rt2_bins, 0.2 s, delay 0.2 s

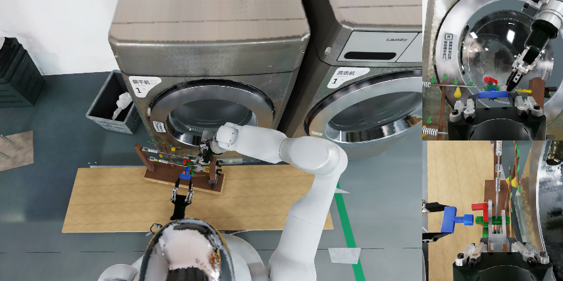R 509 31 427, 8 46 -88, 98 -19 -1, 30. L 425 88 422, 97 -18 19, -20 -97 11, 52. Camera 41 -41 1491, 47 1 -88, -3 -100 -2

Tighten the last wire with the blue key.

0 128 128 128 128 128 128 255 130 128 128 127 128 128 227
